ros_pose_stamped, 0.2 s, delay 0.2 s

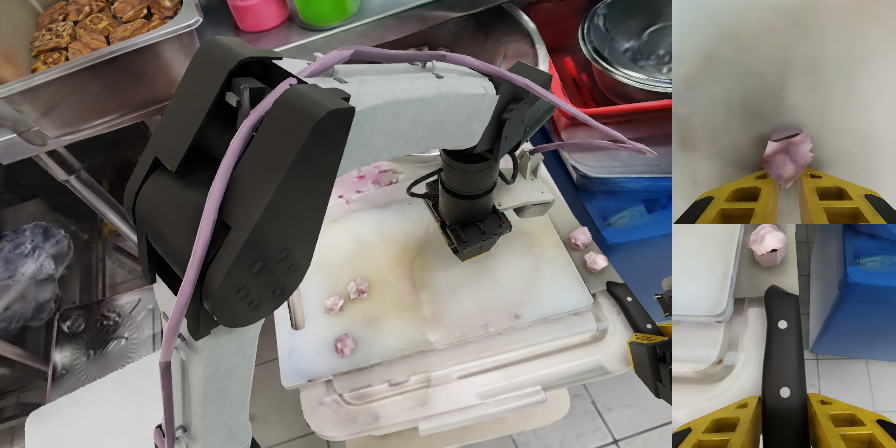R 312 -135 14, 54 47 -70, 65 -76 0, 23. L 356 86 27, 0 -2 -100, -72 -70 1, 9. Camera 51 26 561, 43 35 -83, 41 -90 -17
right_pose: {position: {x: 0.3120, y: -0.1349, z: 0.0143}, orientation: {x: -0.863, y: -0.321, z: -0.365, w: 0.134}}
right_gripper: {position: 0.0233}
left_pose: {position: {x: 0.3557, y: 0.0865, z: 0.0275}, orientation: {x: 0.921, y: -0.390, z: 0.003, w: 0.007}}
left_gripper: {position: 0.0094}

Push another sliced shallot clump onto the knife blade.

right_pose: {position: {x: 0.3123, y: -0.1350, z: 0.0145}, orientation: {x: -0.863, y: -0.321, z: -0.366, w: 0.134}}
right_gripper: {position: 0.0000}
left_pose: {position: {x: 0.3790, y: 0.0576, z: 0.0257}, orientation: {x: 0.909, y: -0.416, z: 0.025, w: 0.007}}
left_gripper: {position: 0.0101}
